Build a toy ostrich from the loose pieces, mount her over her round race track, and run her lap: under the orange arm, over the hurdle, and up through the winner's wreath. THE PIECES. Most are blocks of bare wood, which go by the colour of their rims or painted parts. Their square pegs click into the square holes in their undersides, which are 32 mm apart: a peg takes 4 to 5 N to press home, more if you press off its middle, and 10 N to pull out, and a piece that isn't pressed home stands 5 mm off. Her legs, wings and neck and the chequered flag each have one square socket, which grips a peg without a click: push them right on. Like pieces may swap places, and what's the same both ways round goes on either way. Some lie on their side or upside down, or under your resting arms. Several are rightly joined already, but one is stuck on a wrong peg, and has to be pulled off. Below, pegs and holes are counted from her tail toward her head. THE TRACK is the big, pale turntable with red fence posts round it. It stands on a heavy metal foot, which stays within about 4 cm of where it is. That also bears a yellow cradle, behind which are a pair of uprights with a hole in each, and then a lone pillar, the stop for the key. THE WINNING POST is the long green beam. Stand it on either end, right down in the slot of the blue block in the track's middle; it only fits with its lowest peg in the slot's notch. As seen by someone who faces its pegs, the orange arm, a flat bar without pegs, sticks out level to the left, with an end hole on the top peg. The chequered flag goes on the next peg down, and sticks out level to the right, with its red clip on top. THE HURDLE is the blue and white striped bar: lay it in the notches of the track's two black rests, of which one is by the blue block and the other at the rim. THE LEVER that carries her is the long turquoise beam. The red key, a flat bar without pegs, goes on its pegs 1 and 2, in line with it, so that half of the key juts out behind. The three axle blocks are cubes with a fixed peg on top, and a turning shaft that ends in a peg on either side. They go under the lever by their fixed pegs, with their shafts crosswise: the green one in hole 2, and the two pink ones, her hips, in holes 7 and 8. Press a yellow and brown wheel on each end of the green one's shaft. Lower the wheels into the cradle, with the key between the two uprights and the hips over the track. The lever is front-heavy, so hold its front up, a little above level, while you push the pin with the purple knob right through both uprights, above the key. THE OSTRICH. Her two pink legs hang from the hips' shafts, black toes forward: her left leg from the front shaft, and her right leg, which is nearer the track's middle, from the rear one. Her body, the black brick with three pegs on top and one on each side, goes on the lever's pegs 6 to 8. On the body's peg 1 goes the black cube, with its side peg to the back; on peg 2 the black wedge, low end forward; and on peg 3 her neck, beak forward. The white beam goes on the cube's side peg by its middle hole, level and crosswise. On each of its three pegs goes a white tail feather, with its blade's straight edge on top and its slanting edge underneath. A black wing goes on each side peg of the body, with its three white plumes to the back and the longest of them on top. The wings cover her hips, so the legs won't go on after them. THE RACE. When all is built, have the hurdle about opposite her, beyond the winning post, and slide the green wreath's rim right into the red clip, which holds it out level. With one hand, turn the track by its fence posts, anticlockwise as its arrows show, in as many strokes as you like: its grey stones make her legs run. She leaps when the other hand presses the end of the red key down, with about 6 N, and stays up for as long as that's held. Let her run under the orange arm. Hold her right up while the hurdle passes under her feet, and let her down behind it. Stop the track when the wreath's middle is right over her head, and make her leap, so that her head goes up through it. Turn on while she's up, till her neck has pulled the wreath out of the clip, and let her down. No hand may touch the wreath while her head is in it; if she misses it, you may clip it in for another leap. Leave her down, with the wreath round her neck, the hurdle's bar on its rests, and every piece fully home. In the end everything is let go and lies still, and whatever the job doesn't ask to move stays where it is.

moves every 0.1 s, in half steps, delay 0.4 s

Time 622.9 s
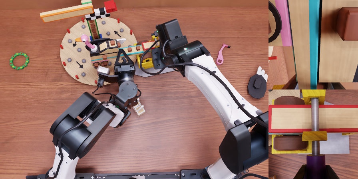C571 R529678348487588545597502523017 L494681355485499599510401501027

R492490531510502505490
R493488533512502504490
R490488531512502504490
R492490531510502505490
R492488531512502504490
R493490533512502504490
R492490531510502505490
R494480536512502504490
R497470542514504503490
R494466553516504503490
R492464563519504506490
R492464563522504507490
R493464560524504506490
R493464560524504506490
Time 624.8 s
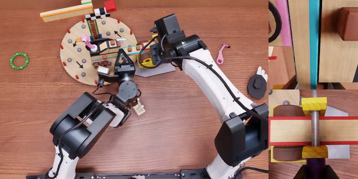C571 R528679352488589544597502524017 L494681355485499599510401501027

R501488508507502502490
R501490508507502502490
R501490508507502502490
R501490508507502502490
R501490508507502502490
R501490508507502502490
R501490508507502502490
R501490508507502502490
R501490508507502502490
R501490508507502502490
R501490508507502502490
R502490506507502502490
R502490506506502500490
R503490507506502500490
R503490507507502502490
R502494506507502502525 L500502500
R505498502507502502525 L498504501500500496490
R507502495502502499519 L498506501502500493490
R512514476494502496500 L498508501502500493490
R510514475492502497500 L496510500501500491490
R512514474492502497500 L496510501503500490490
R510514475492502497500 L496510501502500489490
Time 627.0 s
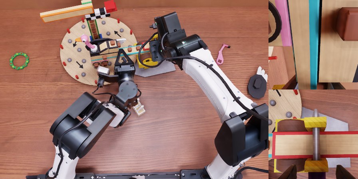C571 R527677355485586550597503523041 L494681355485499599510401501027

R510514475492502497500 L496512501502500489490
R512514474492502497500 L496510501502500489490
R510514475492502497500 L496510501502500489490
R510514475492502497500 L496508501501500491490
R510514475492502497500 L498506501500502494490
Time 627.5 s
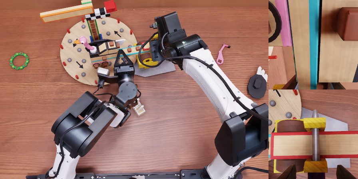C571 R527677355485586550597503523041 L493682355484499599506400500027

R510514475492502497500 L498506501
R510514475492500495500 L498506501
R510514477494500496500 L498504501
R508510482 L498504501
R506508483 L498506501
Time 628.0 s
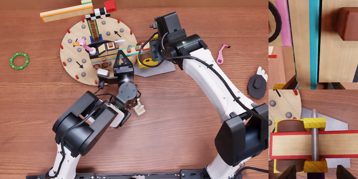C571 R527677355485586550597503523041 L493683355484499599503400499027

R506504487 L498504501
R506502487 L498504501
R504502488 L498504501
R505502490 L498504501
R505502490 L498504501
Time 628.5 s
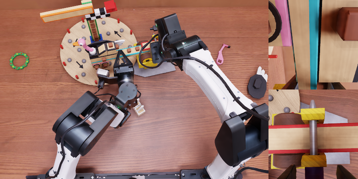C571 R528678354487587548597502523041 L493683355484499599503400499027

R504502488 L498504501
R505502490 L498504501
R505502490 L498504501
R505502490 L498504501
R504502488
R505502490
R503500492
R503502492
R503502492
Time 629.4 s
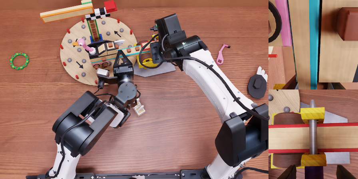C571 R528678353487587547597502523041 L493683355484499599502400499027

R503502492
R502502493
R502502493
R502500495
R502500495
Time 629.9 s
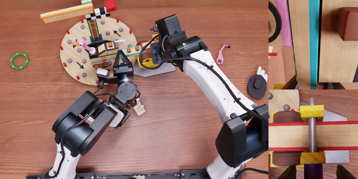C571 R528678353487587547597502523041 L493683355485499599502400499027

R500502496
R500502494
R502502493
R500502496
R500500496
R500500496
R500500496
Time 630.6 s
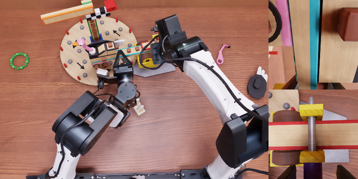C571 R529678353487587547597502523041 L493683355485499599501400499027

R500500496
R500500496 L500502500500498500524
L500502500500498500524
L500500500500498500519
L499480503506498500500
L499480503506498500500
L499482503
L499480503
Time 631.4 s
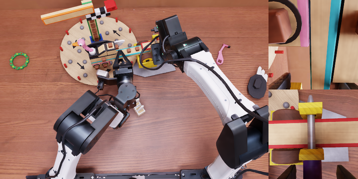C571 R529678352487587548597502523041 L493686355485501599501400501050

L499482503
L499480503
L499480503
L499480503
L499480503
L499480503
L499482503
L499482503
L499482503
L499482503
L499482503
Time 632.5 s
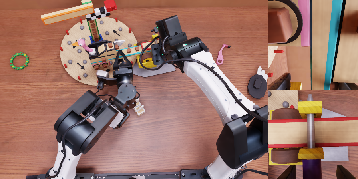C571 R529678352487587547597502523041 L493686355486501599502400501050

L499482503
L499484503
L499484503
L499486503
L499486503
L499486503
L499486503
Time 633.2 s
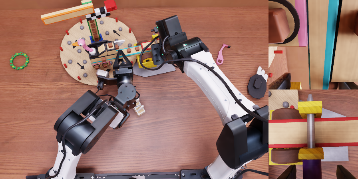C571 R529678352487587547597502523041 L493686355486500599502400501050

L499486503
L499486503
L501488502
L501488504
L501488504
L501488504
L501488504
L501488504
R503482486500500500516 L509472478505498496500
R506462470500500500516 L514456452506500493500
R529448463503506501508 L509456428505504496500
R548444469509510501500 L496466416501506502500
R558456474509514501500 L487486421497504508500
R577480488509518501500 L478492442492508514500
R587498499511522500500 L471490462489514517500
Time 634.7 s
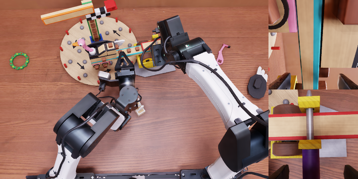C571 R530673349487587548597502523057 L496681349488498599500400498050

R592506510513524500500 L465488475487518518500
R562506506508516499500 L477490485492516512500
R561512509510516498500 L481494490490520512500
R566518511512516498500 L481502488485524516500
R585526511512522498500 L472496487485526516500
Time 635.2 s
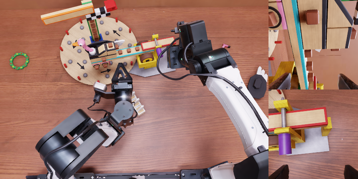C571 R545667346492581558599502511057 L492678338494503600509400503050

R560520507507514497500 L486494490491522510500
R556530507507514497500 L488498490488524509500
R557540510509514496500 L484508487482526513500
R573554507509518496500 L473498485479526512500
R555542503503512497500 L487494488488522507500
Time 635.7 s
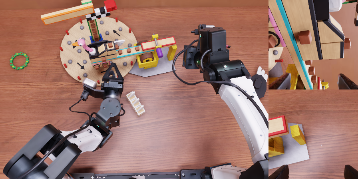C571 R560670348500575567600502498057 L486675337504511599518402510050

R545550500500510496500 L490488491489524504500
R541556508503510497500 L488494492482524504500
R550578502500512496500 L481476494484526502500
R543574501494510496500 L494458500495524498500
R545584500492510497500 L496456501493524494500
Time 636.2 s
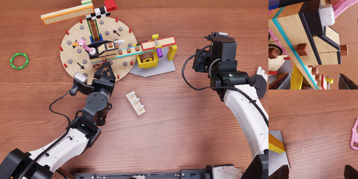C571 R569676350507569572599502489057 L482675336513523596526406519050

R548586503499512496500 L490468497487524494500
R556596500499514496500 L482468496485524493500
R545588494492512497500 L493464498491522493500
R545586496494512496500 L495464498492524490500
R550584502500512496500 L489468493489524487500
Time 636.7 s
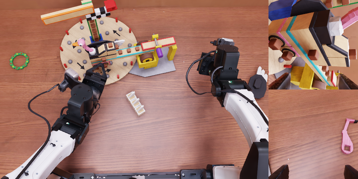C571 R578686352513563576598502481057 L475675334521538590531410531050

R553594499497512497500 L483468494486522486500
R544588492493510498500 L492464497492520486500
R534572500493508498500 L499476496492520486500
R529558508495506498500 L500492494491518486500
R528556511495504498500 L499502492489514489500
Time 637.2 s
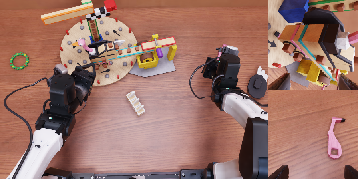C571 R588699353522559578596501473057 L469673333531550581530414541050

R526548512497504499500 L500504496489512489500
R522540513 L501502497490510491500
R516532513497502499500 L500498500495508491500
R511526517 L503494501498506494500
R509518524 L503492501499504496500
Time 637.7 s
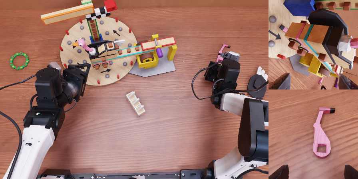C571 R594708354526558577595500468057 L466674332540554574527416546050

R511512530502500499500 L501494502
R511510530 L501492504
R509512524 L501492504
R507512519 L500492504
R506512515 L501492504
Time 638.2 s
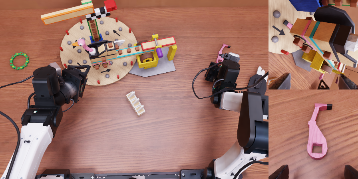C571 R595710356526558577595500468057 L467674331543554572526416547050

R507514512 L501492504
R507514512 L500494504
R507514512 L500494504
R507514512 L501494504
R507514512 L501492504
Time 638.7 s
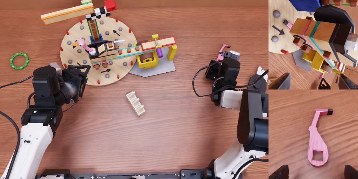C571 R595710357526557578595500468057 L467674331543554572526416547050

R504510509 L499492503
R501504508 L500492504
R500500506 L501492504
R500500504 L500492504
L500492504
L500492504
L500492504
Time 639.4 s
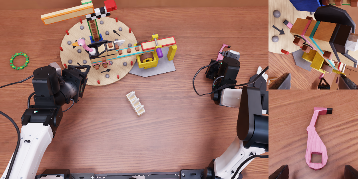C571 R596711358527558577595500467057 L467674331543554572526416547050

L501492502
L501494502
hold
hold
hold
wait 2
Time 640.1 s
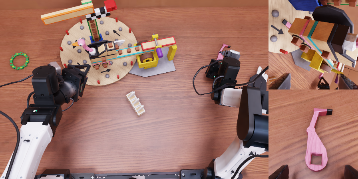C571 R596711359527558577595500467057 L467674331544554572526416547050

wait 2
R504508509
R506512517
R507516519497502499500
R504512516
R503510514
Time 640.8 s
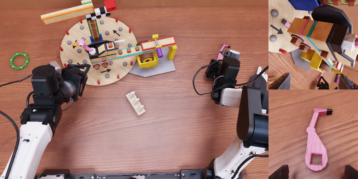C571 R597712360527557577594500467057 L467673332544554572526416547050

R502512510
R503514507
R504514509
R504510509
R502508506
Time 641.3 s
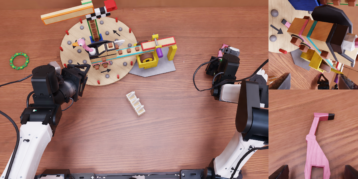C571 R598714363527558577594500467057 L467673332544554572526416547050

hold
hold
hold
hold
R501500497498500501460
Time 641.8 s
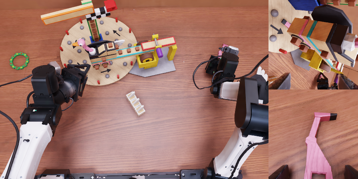C571 R598716365527558577594499467057 L467673332544554572526416547050

R501500497498500501460
R499500498498500501464
R499500498498500501473
R499500498500500500473
R497500499500500500473
hold
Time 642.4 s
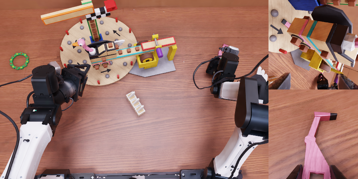C571 R598716365527558577594499467028 L467673332544554572526416547050

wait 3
R499470496 L494486496503500501500
R498440494504498499490 L489474493
R498424494506498498490 L489466493506502504500
R481418479508488493490 L491456493510504505500
R466428455507478489490 L491458493511504507500
R457448442501474487490 L493464492508504505500
R447458439500466483490 L491476493505504507500
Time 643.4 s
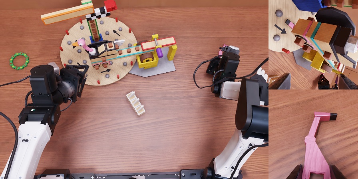C571 R598712364527559576594499467028 L465672331543556571525417550050

R437460440503460480490 L487484494500504506500
R442468454502464482490 L490488497500504506500
R438464455506460481490 L496488500504504505500
R436464445507458478490 L502494499504504505500
R446470454506466483490
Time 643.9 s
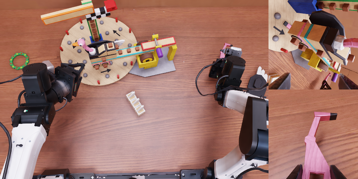C571 R592701354520555581598490482028 L462668329542557570527418551050

R443466455509462479490
R437468447510458477490
R446474454508466482490
R444470455509464479490
R439472446510460477490
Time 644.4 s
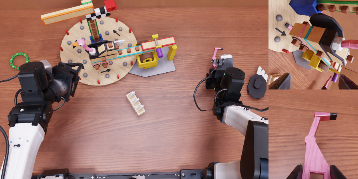C571 R584696346509550586598478502028 L462667330541557571528418550050

R430468432513454472490
R426472429515452471490
R426476434515450471490
R425482438512450470490
R422486446515450471490
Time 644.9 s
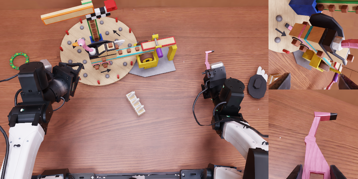C571 R575690337498544590592465519028 L462667330541557571529418550050

R419488449517450472490
R419496456515450473490
R419498460515450473490
R417512467514450474490
R416522470512450476490
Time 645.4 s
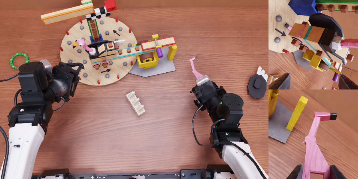C571 R562683328478535591574446539028 L462667329541557571529418549050

R413520479515450477490
R413514484517450477490
R408506490520450480490
R406496495525450480490
R404490500527450481490
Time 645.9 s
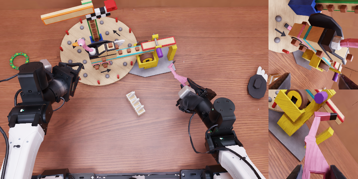C571 R545682325455530584548429551028 L462667329541557571529418549050

R401488499530452482490
R401492499532452484490
R401496497532452484490
R431498494521466488490
R431496494522468490490
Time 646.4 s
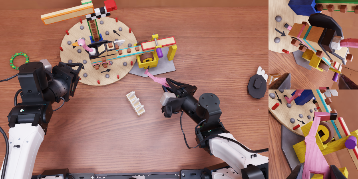C571 R527683326434524571522416549028 L462667329541557571529418549050

R422492497527466492490
R433496498521470494490
R430500496521470492490
R420498498525466493490
R426498498523470493490
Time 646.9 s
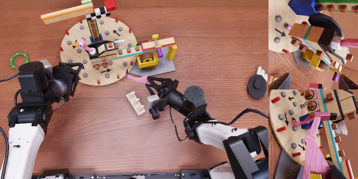C571 R514683328423520560507408539028 L462667329541557571529418549050

R426502498524470495490
R419502501526468495490
R421504500524470495490
R418504499526470496490
R416506499526470496490
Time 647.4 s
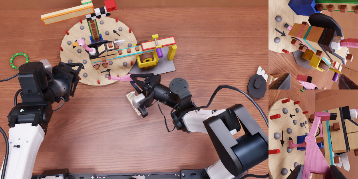C571 R501684330414516549497404527028 L462667329541557571529418549050

R417508501526470496490
R425508498522474496490
R436508494516480498490
R446510493512484498490
R456512491507486497490
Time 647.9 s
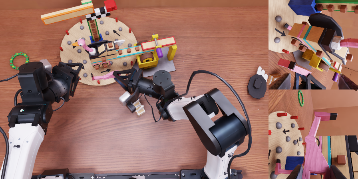C571 R484686334407512535491401509028 L462667329541557571529418549050

R463510493507488497490
R473506491504490499490
R477510490501492497490
R478512491499494498490
R476514492497496497490
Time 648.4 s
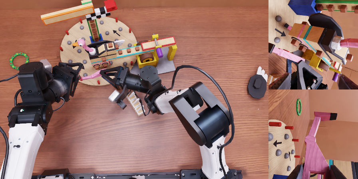C571 R475688336405510528489401498028 L462667329541557571529418549050

R476514494
R478512498
R482510498
R485510495
R489508493
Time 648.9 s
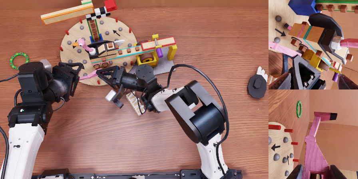C571 R471689336404510526489401497028 L462667329541557571529418549050

R491506493
R491506493
R491506493
R492506495
R492506495
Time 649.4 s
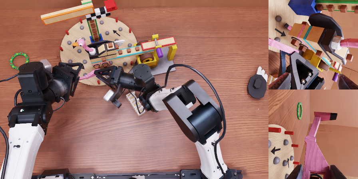C571 R470690336404510526489401497028 L462667329541557571529418549050

R491506493
R491506493
R493506494
R493506494
R491506493
R493506492
R492506497
R493508498497502497490
R493508498
R495508498
R494506496
R494506496
R494506496
R494506496
R494506496
R494504496
R497502497
hold
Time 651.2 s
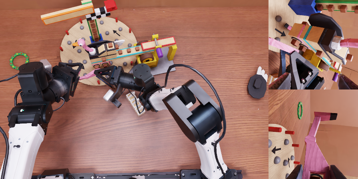C571 R470690336404511526488401497028 L462667329541557571529418549050

hold
hold
R500500506500504500490
R502500512500508500490
R502500510500506500490
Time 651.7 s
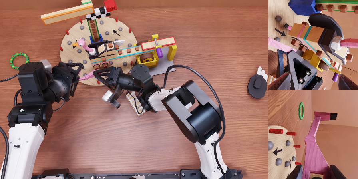C571 R469691336404511526487401498028 L462667329541557571529418549050

R500498506
hold
hold
hold
hold
hold
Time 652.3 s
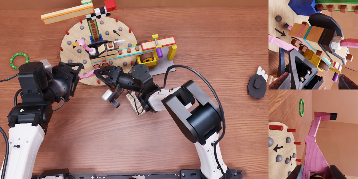C571 R470691337405512529487401498028 L462667329541557571529418549050

R498494501501500502490
R499496503
R499498503501502502490
R500498506501504502490
R501500508500506500490
R501500508500508500490
R502500510503508501490
R502500510503510501490
R502500512500510500490
R503502507500508500490
R503500507
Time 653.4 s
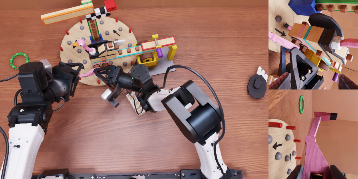C571 R469691338406512532487401498028 L462667329541557571529418549050

R504500505
R504500505
R504500505
R504500505
R504500505
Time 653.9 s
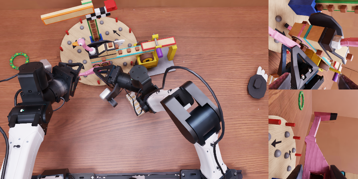C571 R469691339407512535486401497028 L462667329541557571529418549050

R504500505
R504502505
R504500505
R503500503
R503500503
R503502503
R504494516505508502490
R504486526508512503490
R504488533507512502490
R508486538507512502490
R507486542507512502490
R509484548507514502490
R517480556507518502490
R525476567510522503490
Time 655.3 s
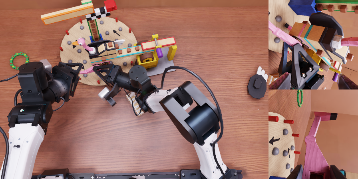C571 R469690340408511538487401497028 L462667329541557571529418549050

R525476567510522503490
R524478564510522503490
R518482549507516502490
R512484538507512502490
R508488531505508502490
